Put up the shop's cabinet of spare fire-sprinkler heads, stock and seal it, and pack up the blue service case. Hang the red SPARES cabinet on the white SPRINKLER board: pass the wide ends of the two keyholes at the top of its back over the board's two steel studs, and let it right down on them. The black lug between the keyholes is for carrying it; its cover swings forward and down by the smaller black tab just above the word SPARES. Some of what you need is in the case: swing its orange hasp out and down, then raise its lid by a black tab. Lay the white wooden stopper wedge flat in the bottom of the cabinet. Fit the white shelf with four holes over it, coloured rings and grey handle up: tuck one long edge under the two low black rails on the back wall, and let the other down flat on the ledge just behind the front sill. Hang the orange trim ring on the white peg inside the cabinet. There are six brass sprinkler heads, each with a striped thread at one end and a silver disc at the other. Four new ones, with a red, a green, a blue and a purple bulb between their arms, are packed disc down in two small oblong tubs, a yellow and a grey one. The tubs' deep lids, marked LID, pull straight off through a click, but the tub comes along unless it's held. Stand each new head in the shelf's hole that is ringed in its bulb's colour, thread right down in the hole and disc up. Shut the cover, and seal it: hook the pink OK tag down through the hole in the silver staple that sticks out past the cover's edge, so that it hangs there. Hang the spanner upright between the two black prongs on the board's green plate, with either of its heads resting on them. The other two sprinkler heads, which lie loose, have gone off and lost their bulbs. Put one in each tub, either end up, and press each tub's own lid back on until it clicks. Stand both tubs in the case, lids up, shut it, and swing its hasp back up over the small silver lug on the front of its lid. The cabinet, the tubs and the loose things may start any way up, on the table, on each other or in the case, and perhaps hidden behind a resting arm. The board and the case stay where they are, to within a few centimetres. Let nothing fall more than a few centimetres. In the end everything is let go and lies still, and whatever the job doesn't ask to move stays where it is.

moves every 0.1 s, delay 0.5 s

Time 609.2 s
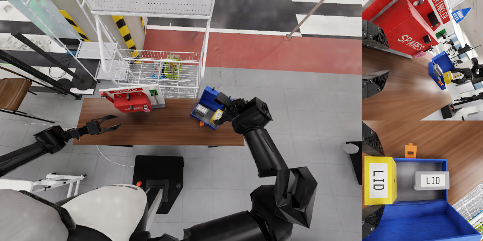C575 R562681304478596515555500583083e565588217 L407677296589526537524542412043e319610217

R501523498499500499490
R501517499
R500513500
R501506500
R500502500
R500500500501500500514
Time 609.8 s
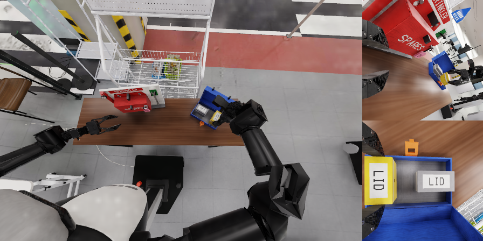C575 R563690304479597514555500584083e565590218 L407677296589526537524542412043e319610217

R500500500501500500514
R500500500500500500512
R501501500500500500507
hold
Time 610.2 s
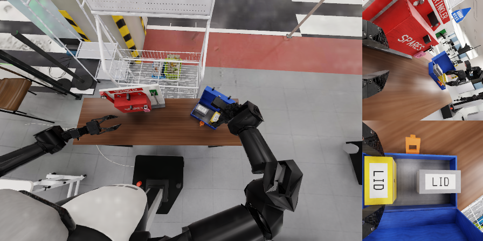C575 R563693304479597514554500584083e564591219 L407677296589526537524542412043e319610217

hold
hold
hold
R501486499
